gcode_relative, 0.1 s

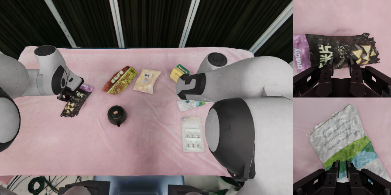R 547 -287 28, 7 -5 -100, -98 16 -8, 14. L 481 361 39, -13 7 -99, -92 36 15, 28. Camera 155 -34 851, 39 1 -92, 5 -100 1

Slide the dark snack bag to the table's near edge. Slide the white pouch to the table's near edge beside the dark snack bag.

T1 G91 G1 X7.5 Y1.3 Z6.9 A0.1 B-1.0 C0.2 S14.2
T2 G91 G1 X-5.7 Y-0.4 Z0.0 A0.0 B-0.1 C-0.7 S28.4
